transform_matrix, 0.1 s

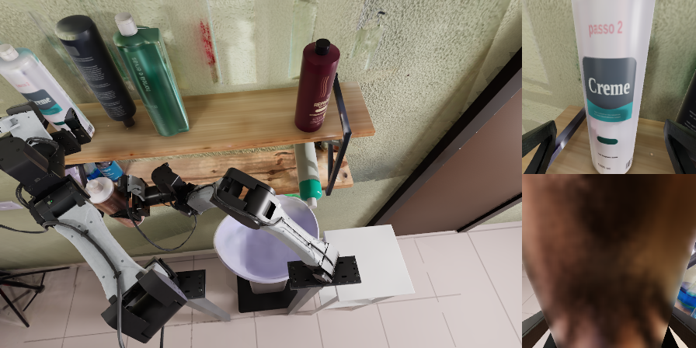R 222 365 140, -12 99 -2, 99 12 5, 73. L 302 401 414, 96 28 -2, 28 -96 1, 98. Camera -159 -43 884, 51 -3 -86, -9 -100 -2
right matrix: -0.055 0.991 -0.120 0.222 0.013 0.121 0.993 0.365 0.998 0.053 -0.020 0.140; gripper: 0.073
left matrix: 0.017 0.281 0.959 0.302 0.012 -0.960 0.281 0.401 1.000 0.007 -0.020 0.414; gripper: 0.098

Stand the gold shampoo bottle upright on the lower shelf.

right matrix: -0.045 0.999 -0.016 0.238 0.027 0.017 0.999 0.367 0.999 0.044 -0.028 0.133; gripper: 0.032
left matrix: 0.024 0.308 0.951 0.341 0.020 -0.951 0.308 0.412 1.000 0.012 -0.029 0.416
